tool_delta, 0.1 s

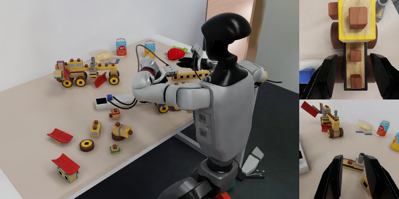R 135 625 1296, -92 10 37, 36 -12 93, 30. L 70 680 1111, 47 87 13, 26 1 -97, 46. Camera 754, 0 54 84, 100 1 0

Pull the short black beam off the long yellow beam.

R464476540487471512499 L506504469502502498501
